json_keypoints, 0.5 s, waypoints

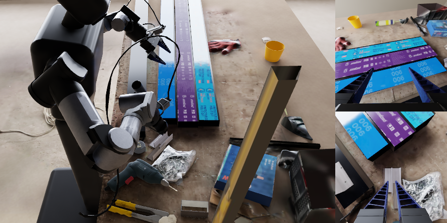R 300 -82 64, 29 38 -88, 78 -62 -1, 21. L 340 321 175, 78 -22 -58, -26 -96 1, 103. Camera 301 -974 1044, 2 72 -69, 100 -3 0
{"right": {"points": [265.5, -127.5, 169.4, 284.0, -69.5, 64.0, 316.5, -95.2, 63.7]}, "left": {"points": [245.9, 347.4, 244.5, 323.6, 261.8, 174.9, 356.2, 380.9, 174.2]}}

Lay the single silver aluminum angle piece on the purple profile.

{"right": {"points": [264.7, -127.8, 136.3, 284.8, -72.0, 30.1, 315.1, -96.7, 30.1]}}
